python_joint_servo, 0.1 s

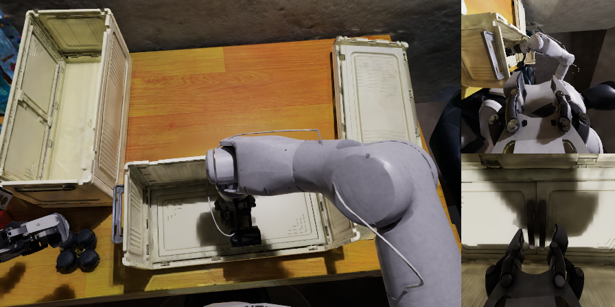R joints 14 -99 -59 -79 -89 -37 -38, 332 -9 47, -26 -2 -96, -2 100 -1, 41. L joints 146 -28 -132 -107 -65 -12 -71, 297 313 332, 36 -92 -12, 0 -13 99, 50. Camera 172 19 938, 35 -3 -94, -9 -100 0
right.servo_j([0.241, -1.723, -1.021, -1.372, -1.554, -0.646, -0.663])
right.gripper.move(0.041)
left.servo_j([2.544, -0.492, -2.296, -1.876, -1.141, -0.216, -1.241])
left.gripper.move(0.050)

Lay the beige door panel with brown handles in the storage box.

right.servo_j([0.241, -1.720, -1.019, -1.371, -1.557, -0.646, -0.663])
right.gripper.move(0.067)
